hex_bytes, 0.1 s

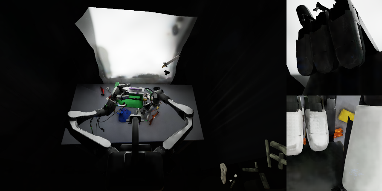R 63 1212 655, -10 61 79, 6 -78 62, 28, tips 39 102 69, 43 47 74, 26 76 4, 40 74 -8, 53 73 -26. L -90 994 625, 63 -78 8, 3 12 99, 88, tips 31 -132 73, 32 -18 78, 20 -73 12, 33 -72 -2, 47 -71 -16. Camera 1301, 2 86 51, 100 -2 0

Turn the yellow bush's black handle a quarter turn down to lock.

7ED7F67DC8367F4808A38800800800800800800800800800800800800800800800800800800800800800001800800800800800800800800800800800800800800800
